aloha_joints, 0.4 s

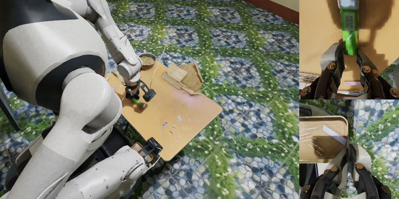R joints -164 -67 106 -132 -63 -1 42, 103 -297 -19, 35 12 -93, 11 -99 -9, 2. L joints 22 -75 23 -98 17 17 -62, 264 29 16, 0 0 -100, -95 -32 0, 20. Camera -68 -560 859, 37 50 -78, 80 -60 0
[0.381, -1.314, 0.397, -1.710, 0.299, 0.294, -1.090, 0.16, -2.871, -1.166, 1.856, -2.308, -1.100, -0.023, 0.725, 0.01]

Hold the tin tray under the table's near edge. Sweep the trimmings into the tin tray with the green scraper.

[0.384, -1.316, 0.402, -1.704, 0.302, 0.292, -1.089, 0.00, -2.911, -1.217, 2.027, -2.420, -1.030, -0.137, 0.841, 0.00]
